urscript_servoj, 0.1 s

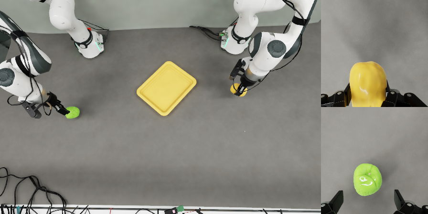R joints 96 -32 -101 -134 -45 130 72, 494 -555 112, -2 -1 -100, -68 -73 1, 88. L joints 2 -5 -12 -158 -1 154 114, 386 460 87, 0 1 -100, -83 55 1, 55. Camera 797 37 934, -34 -4 -94, 0 100 -4
servoj([1.6815, -0.5649, -1.7614, -2.3427, -0.7912, 2.2710, 1.2528]) # right
rq_move(2) # right
servoj([0.0305, -0.0940, -0.2031, -2.7601, -0.0118, 2.6835, 1.9917]) # left
rq_move(99) # left

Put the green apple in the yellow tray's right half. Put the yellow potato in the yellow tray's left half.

servoj([1.8053, -0.5894, -1.9103, -2.3459, -0.8615, 2.3585, 1.2984]) # right
rq_move(214) # left
